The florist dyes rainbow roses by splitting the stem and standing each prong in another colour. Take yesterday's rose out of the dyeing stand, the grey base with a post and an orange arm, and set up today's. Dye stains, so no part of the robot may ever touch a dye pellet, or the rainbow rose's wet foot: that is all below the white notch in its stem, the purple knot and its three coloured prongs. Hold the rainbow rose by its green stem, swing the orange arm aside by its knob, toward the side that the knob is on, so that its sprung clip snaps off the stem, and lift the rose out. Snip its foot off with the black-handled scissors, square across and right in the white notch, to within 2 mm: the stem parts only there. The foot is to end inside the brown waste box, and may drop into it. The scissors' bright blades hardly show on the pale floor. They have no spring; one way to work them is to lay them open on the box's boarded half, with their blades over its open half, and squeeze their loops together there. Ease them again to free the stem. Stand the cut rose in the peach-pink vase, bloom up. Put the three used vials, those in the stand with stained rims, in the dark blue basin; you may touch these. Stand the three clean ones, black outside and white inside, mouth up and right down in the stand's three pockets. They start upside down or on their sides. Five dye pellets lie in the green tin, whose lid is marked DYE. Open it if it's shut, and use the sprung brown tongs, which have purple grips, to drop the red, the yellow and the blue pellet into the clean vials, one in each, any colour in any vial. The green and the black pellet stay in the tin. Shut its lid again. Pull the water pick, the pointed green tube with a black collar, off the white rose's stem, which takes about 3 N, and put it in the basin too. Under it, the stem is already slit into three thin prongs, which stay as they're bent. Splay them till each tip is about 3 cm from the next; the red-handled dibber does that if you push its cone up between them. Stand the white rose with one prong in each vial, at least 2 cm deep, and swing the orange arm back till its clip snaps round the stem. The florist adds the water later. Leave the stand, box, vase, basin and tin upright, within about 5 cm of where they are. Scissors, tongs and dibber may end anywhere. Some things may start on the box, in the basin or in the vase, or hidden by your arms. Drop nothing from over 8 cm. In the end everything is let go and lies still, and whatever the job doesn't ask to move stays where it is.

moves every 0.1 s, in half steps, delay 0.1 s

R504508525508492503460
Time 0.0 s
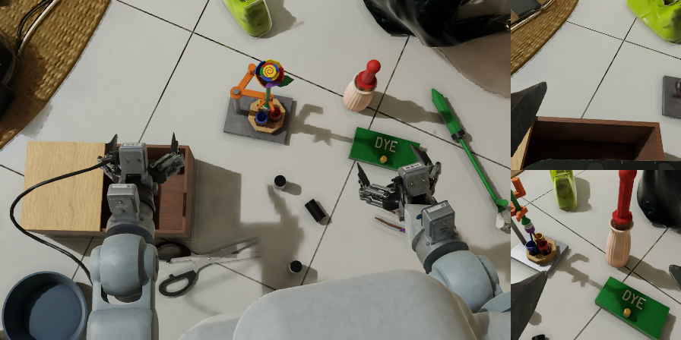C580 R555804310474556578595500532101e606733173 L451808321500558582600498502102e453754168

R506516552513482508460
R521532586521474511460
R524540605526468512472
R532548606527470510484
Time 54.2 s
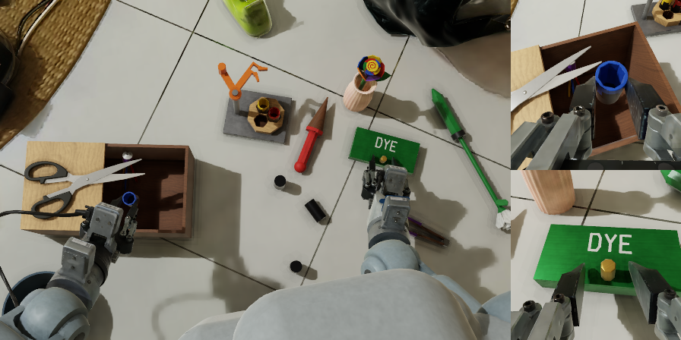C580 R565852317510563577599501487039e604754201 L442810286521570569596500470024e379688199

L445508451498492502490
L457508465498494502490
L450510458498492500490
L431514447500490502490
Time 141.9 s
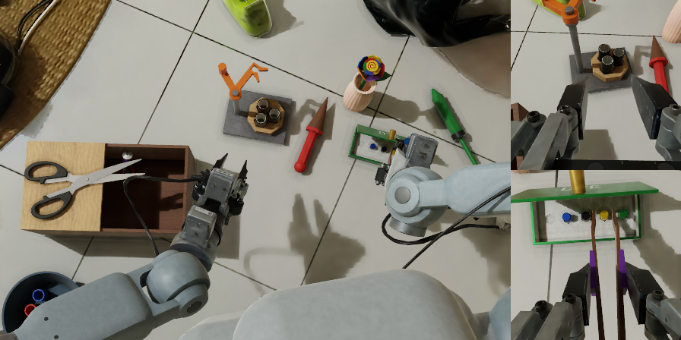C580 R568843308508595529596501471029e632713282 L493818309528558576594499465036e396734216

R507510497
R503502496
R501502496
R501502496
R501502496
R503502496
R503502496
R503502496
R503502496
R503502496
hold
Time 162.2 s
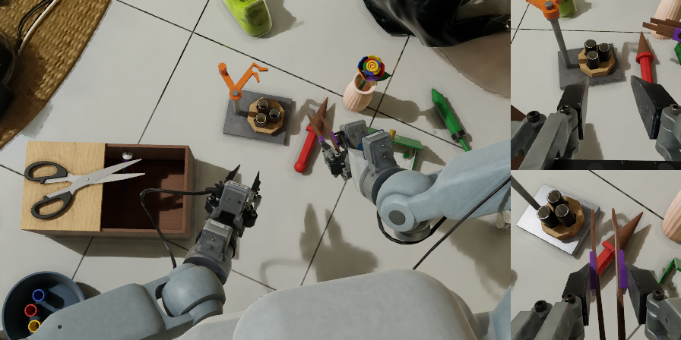C580 R536831320464578551590515540029e623708294 L498818304528558576594500465036e399737215

R613552412519452505500
R615556410520456503500
R608560403519456505500e536532437
R610560405519458505500e531544432
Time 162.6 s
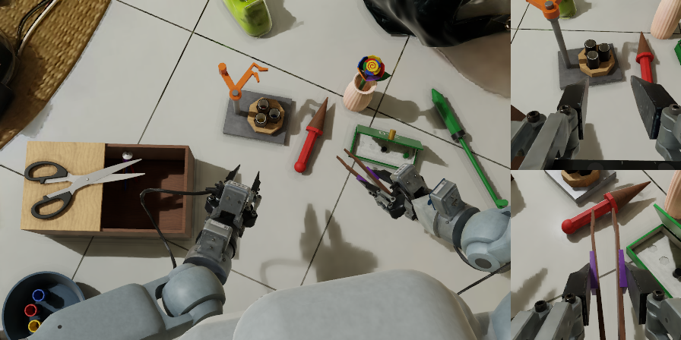C580 R554838301441566546568511572029e634707282 L498818304528558576594500465036e399737214

R606560415520464503500
R592554427520464503500
R574554453512478500500
R563554473510486500500e522554344
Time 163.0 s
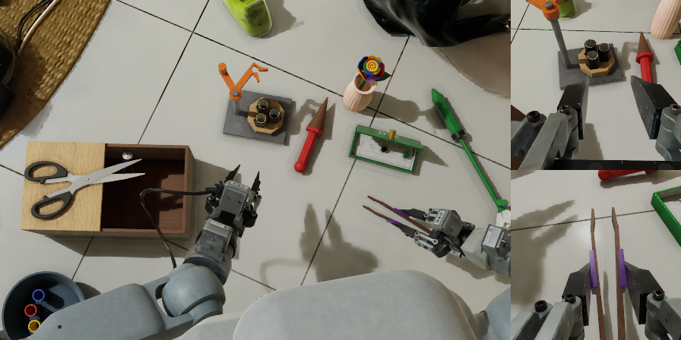C580 R569848283426558535545505589029e641717263 L498818304528558576594500465036e399737214

R550558487507494497500e500556379
R537560498e485558411
R523536506503504496500
R511510510
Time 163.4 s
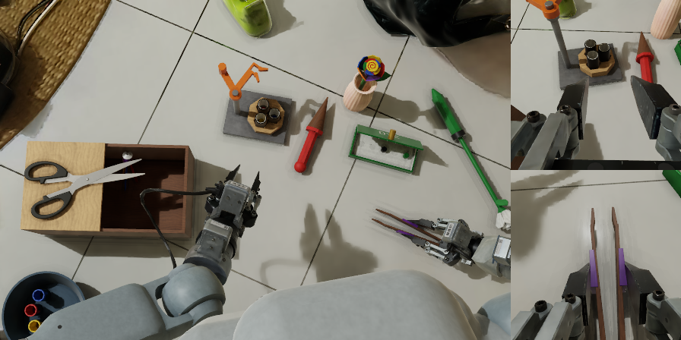C580 R575858280425557533541501591029e642727242 L498818304528558576594500465036e399737214

R505500505
hold
hold
R502500502500500500511
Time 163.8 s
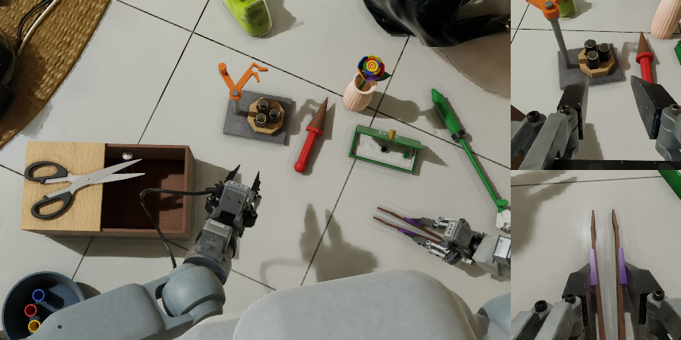C580 R575858280425557533541501591029e641727242 L498818304528558576594500465036e399737214

R502500502500500500511
R502500502500502500508
hold
hold
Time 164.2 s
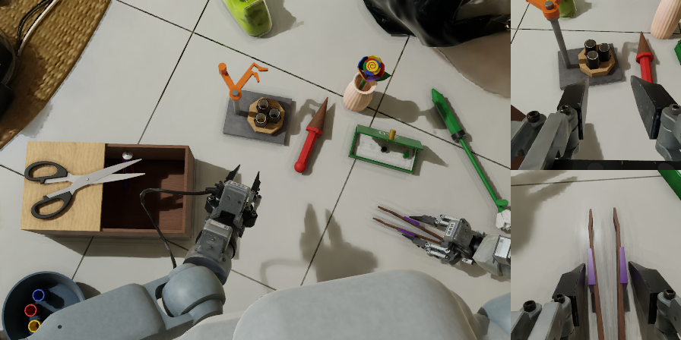C580 R576858280425557534541501591039e642727242 L498818304528558576594500465036e399737214

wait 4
R504472499
R510442498
R506434511488508496500
R492438523479518493500
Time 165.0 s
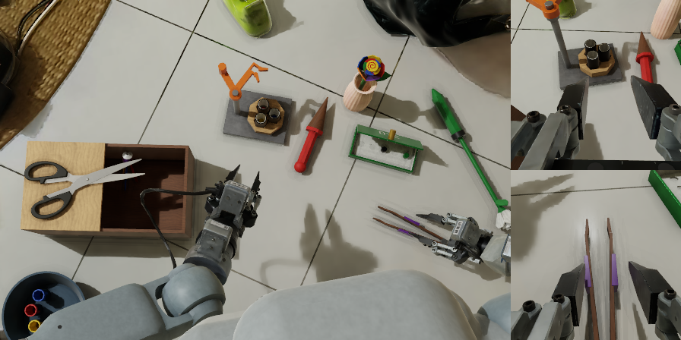C580 R579852281427559534544502590040e646720242 L498818304528558576594500465036e399737214

R475436545473528494500
R471440556465534491500
R468440564463534490500
R467438568463536490500
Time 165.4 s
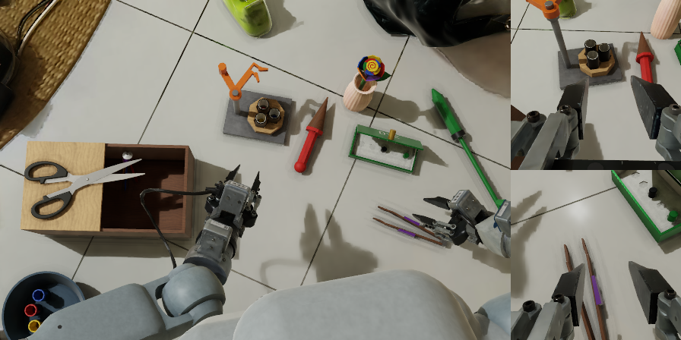C580 R578842290441574534564517575040e651705245 L498818304528558576594500465036e399737214

R469446570463536488500
R469454570463536488500
R473466573463536488500
R474476575464536486500
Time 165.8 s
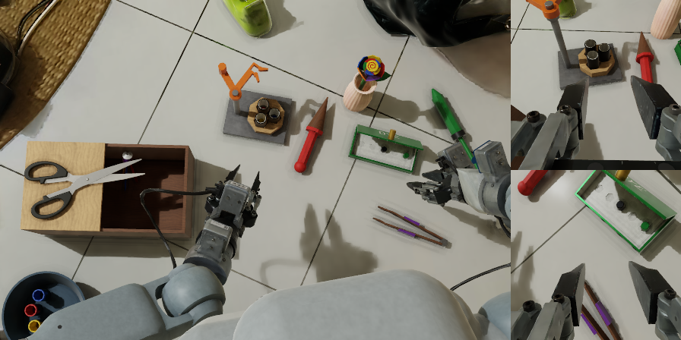C580 R576835304459588523584527546040e652700249 L498818304528558576594500465036e399737214

R476488575464538486500
R480496578464538486500
R490508579464538484500
R491512584464538484500
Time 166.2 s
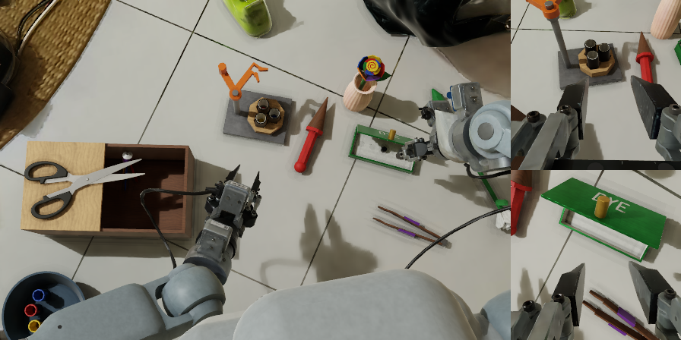C580 R572834316473596505596526511040e645712257 L498818304528558576594500465036e399737214

R494514576468534485500e437510620
R505516572472530484500
R509514550480522487500
R509510536487514490500
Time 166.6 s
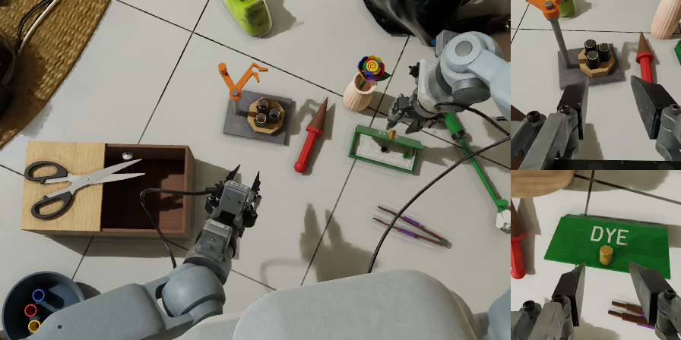C580 R569837329480597487597517483040e634717276 L498818304528558576594500465036e399737214

R509506520493506495500
R505502509e494492513
R507500505
R502502500
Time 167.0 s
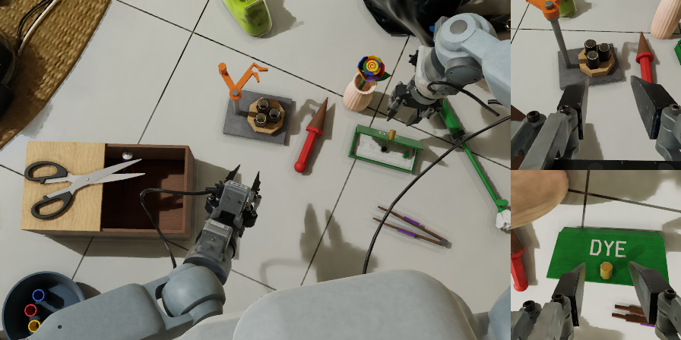C580 R570838332483597483597513478040e629716283 L498818304528558576594500465036e399737214

hold
hold
hold
R495514491
R491528480
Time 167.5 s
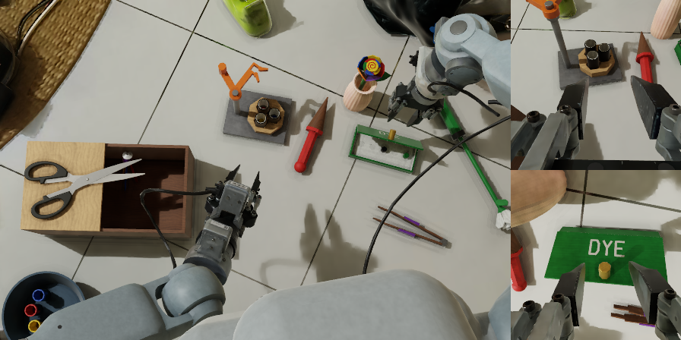C580 R570839332483597483597513478040e629717283 L498818304528558576594500465036e399737214

R490534472
R492532472
R494518485e495494509
R499508494e498490510
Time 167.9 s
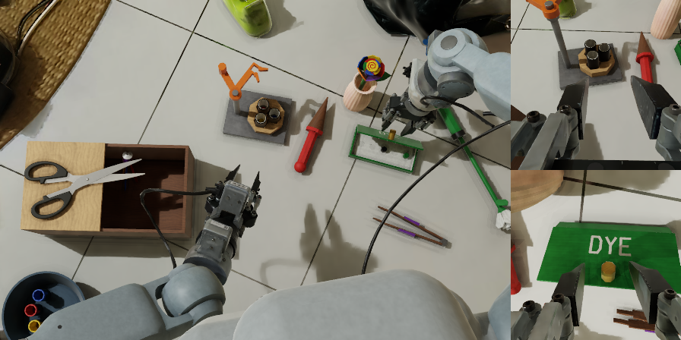C580 R568844328483597483597513478040e628719282 L498818304528558576594500465036e399737214

R501498504
R502500502
hold
hold
R502500500500500500467
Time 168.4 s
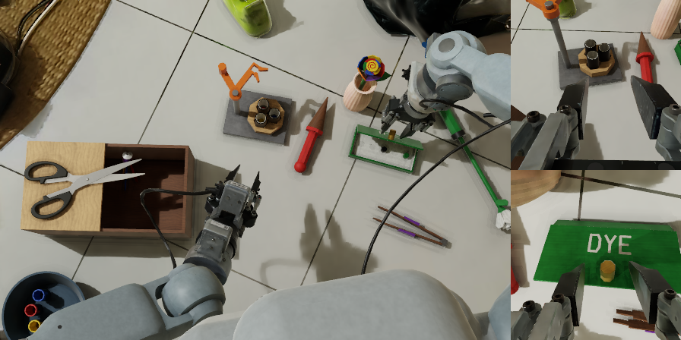C580 R568845327483597483597513478040e628718283 L498818304528558576594500465036e399737214

R502500500500500500467
R502500500500500500478
hold
R500500500500500500495
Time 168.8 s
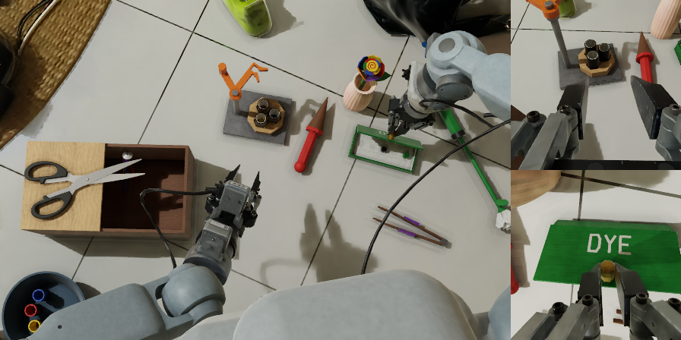C580 R568845327483597483597513478012e628718283 L498818304528558576594500465036e399737214

R500500500500500500495
hold
hold
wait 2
R499502496513500496490
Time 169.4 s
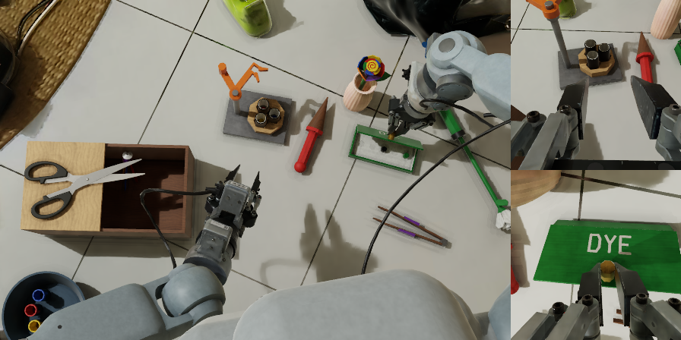C580 R568845327483597483597513478012e629717283 L498818304528558576594500465036e399737214

R498504490524500491490
R493504481530500490490
R490506474531498493490
R490508472531498493490
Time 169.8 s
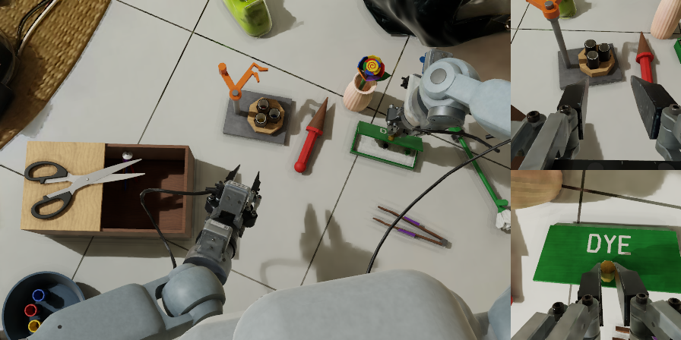C580 R568845327489599501597511479012e633717278 L498818304528558576594500465036e399737214

R488508472532498491490
R488510472532498491490
R488510474532500491490
R488512474532500491490
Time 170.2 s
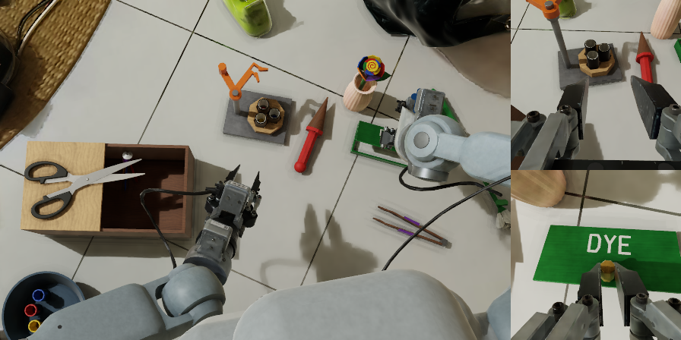C580 R568847324496596527598509482012e635719273 L498818304528558576594500465036e399737214

R488512476531498493490
R487514478531498493490
R489516478532500491490
R489518480532500491490
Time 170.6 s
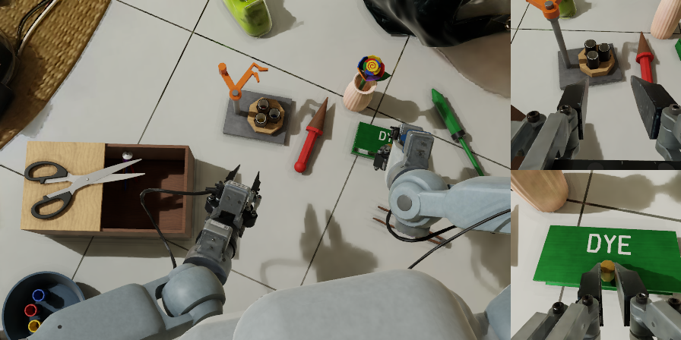C580 R567848322503586550599506484012e633725270 L498818304528558576594500465036e399737214

R491518482532500491490
R494520485532500491490
R496520487532500491490
R498518490526500492490
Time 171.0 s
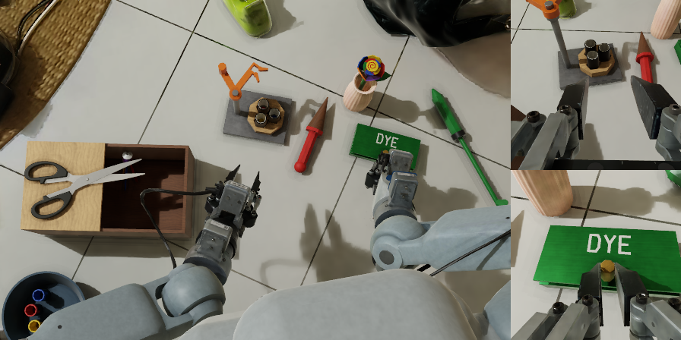C580 R566850319509571570599502485012e626736267 L498818304528558576594500465036e399737214

R499516492519500493490e477546452
R500508498511500496490e492528458
R505506497
R504504499
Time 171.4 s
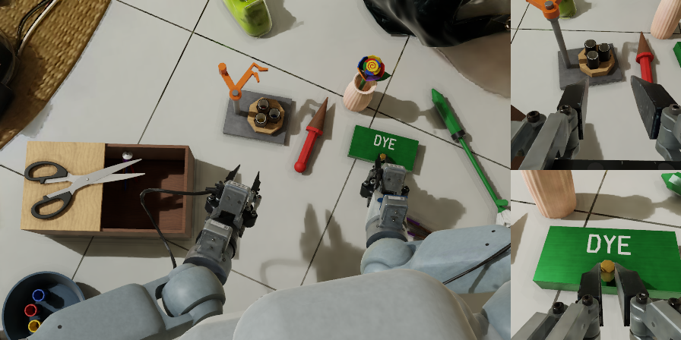C580 R565852318511561578599500486012e621743261 L498818304528558576594500465036e399737214

R505504497
R505504497
R504504499
R505504497
R505504497
R504504499500500500534
R505504497500500500534
R503502496500502500527
R500502498498502500509
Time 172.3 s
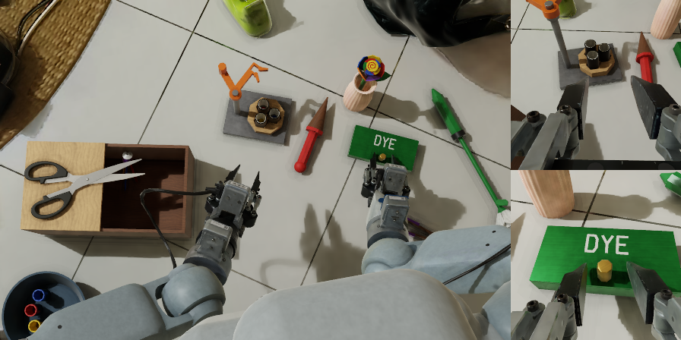C580 R566852318511561578599500486040e621743261 L498818304528558576594500465036e399737214

R498500498
R496500499
R496498501
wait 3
R496474489
R495450477
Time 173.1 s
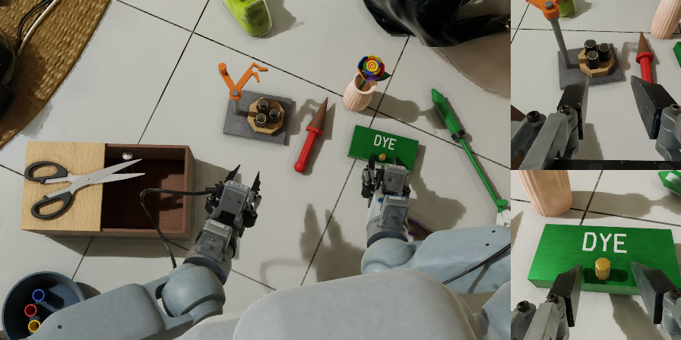C580 R566851317512562578599499485045e622743260 L498818304528558576594500465036e399737214

R500452474498508510500e534486463
R508464475498518516500e532492448
R526478478497532522500
R533486483496540528500
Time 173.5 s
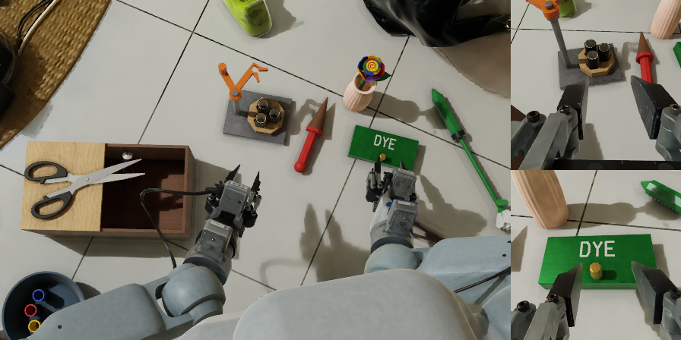C580 R568844313515563576597506476045e627741254 L498818304528558576594500465036e399737214

R538492490495544532500e523494445
R540496490497546532500e523502404
R546498489497548532500
R549500485495550534500
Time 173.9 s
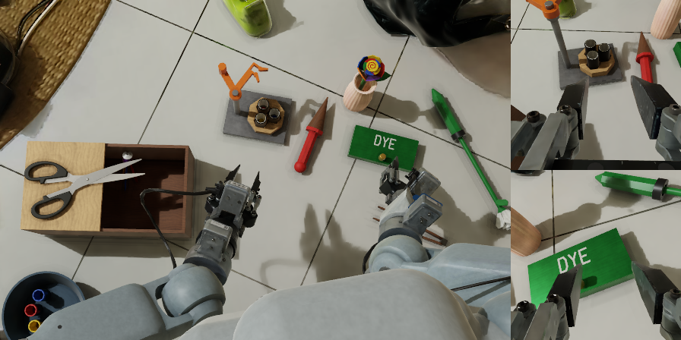C580 R577843311523570568581525446045e631740242 L498818304528558576594500465036e399737214

R546496491495548534500
R546494491495548532500
R546494493497548532500e492500418
R544496492497548532500e488500419
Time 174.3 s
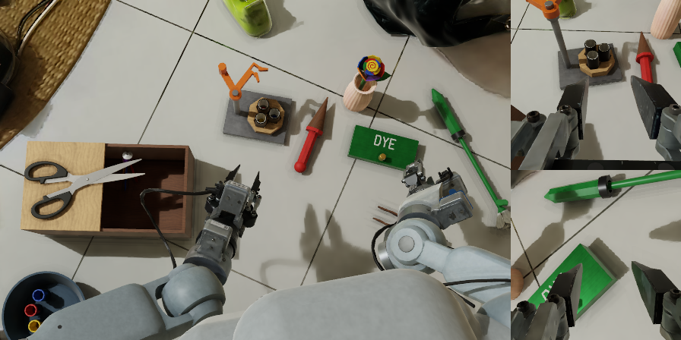C580 R588843309526580554545540420045e632739224 L498818304528558576594500465036e399737214

R548496489495550532500
R548494491497548532500
R547494495497548530500e471506427
R548496491495548530500e453516422
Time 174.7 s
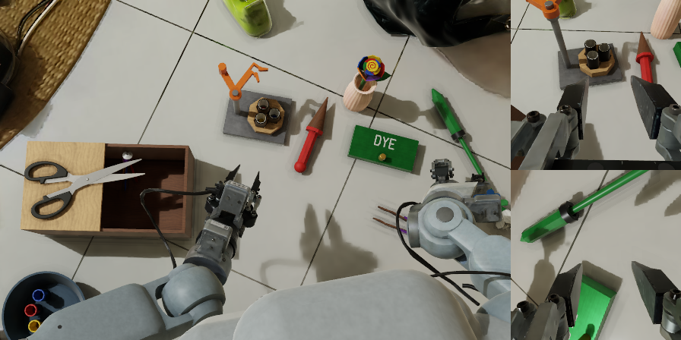C580 R596843306524587544509543410045e630739212 L498818304528558576594500465036e399737214

R548498489495550532500
R552496492495548532500
R550496491495548532500e443522451
R552498490495548530500e432530455
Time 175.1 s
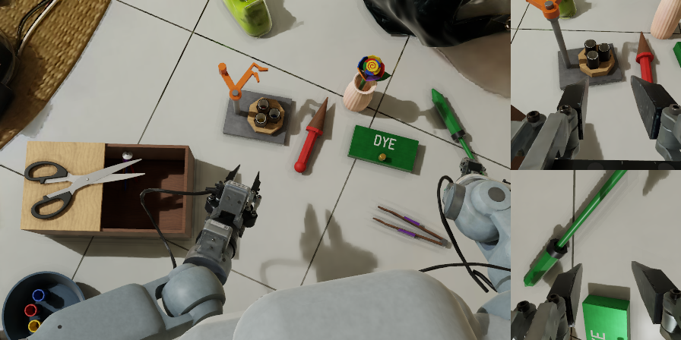C580 R605843304515593533468536412045e622742200 L498818304528558576594500465036e399737214

R550500487495550532500
R554500492495550530500
R554500492495550530500
R550500491495548532500e441536503
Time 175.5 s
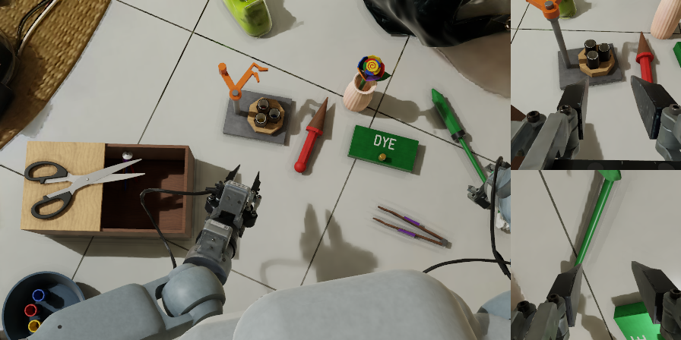C580 R613843301503596526433521429045e611747195 L498818304528558576594500465036e399737214

R548500491496544528500e440538509
R539500494496540524500
R531500497498528516500
R521502497498518512500e469522516
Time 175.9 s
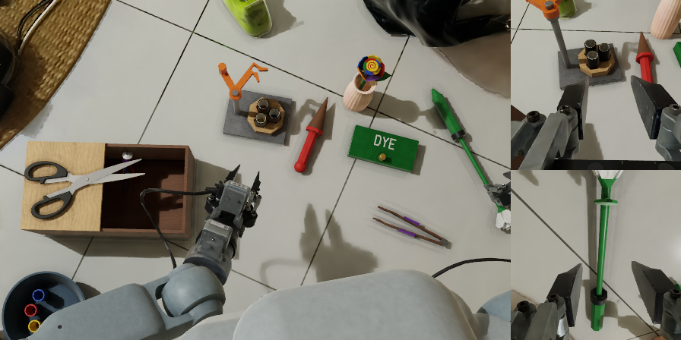C580 R622843299491597524412504453045e602753197 L498818304528558576594500465036e399737214

R507502497499510508500e472518512
hold
hold
hold
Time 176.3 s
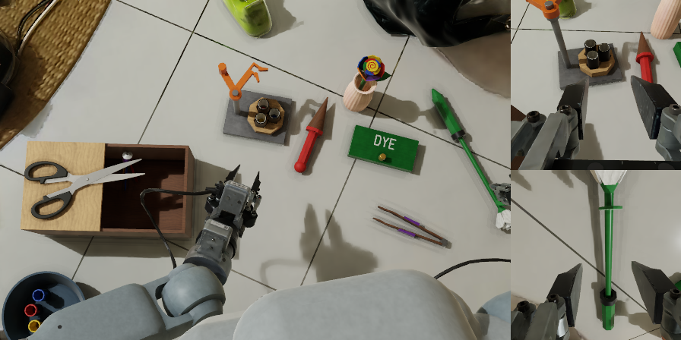C580 R623843299489596524410501457045e599755198 L498818304528558576594500465036e399737214

hold
R493528503
R489552506
R485566506498502500500
R489566506
R489556508
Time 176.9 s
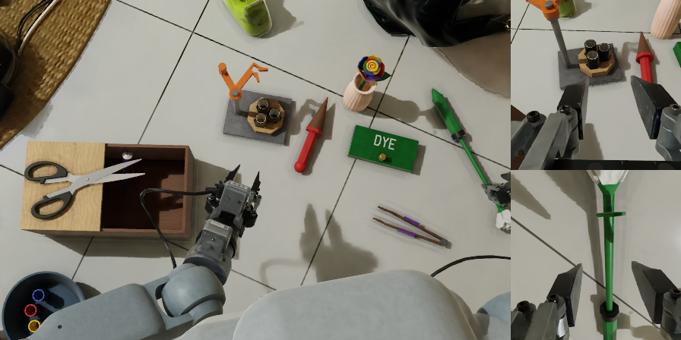C580 R621854301490596525409501458045e596758202 L498818304528558576594500465036e399737214

R491546507
R495526503
R498510500
hold
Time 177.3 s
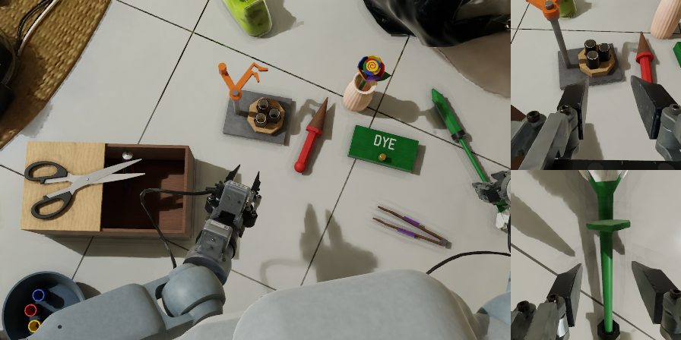C580 R619860302490596524409501458045e594760205 L498818304528558576594500465036e399737214

hold
hold
R500500500500500500460 L500500500500500500506
R500500500500500500460 L500500500500500500506
R500500500500500500467
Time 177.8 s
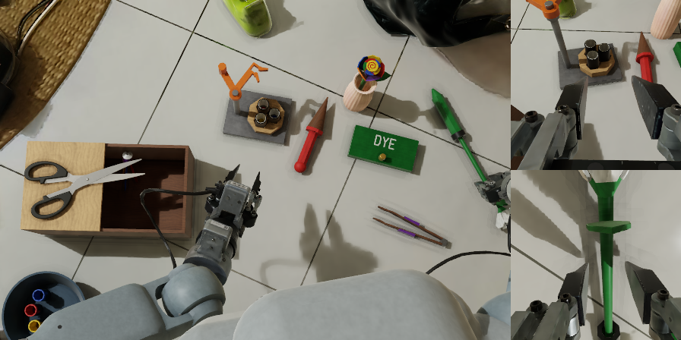C580 R619860302490596524409501458013e594760205 L498818304528558576594500465040e399737214

R500500500500500500487
R500500500500500500492
R500500500500500500492
R500500500500500500492
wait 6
R500470500
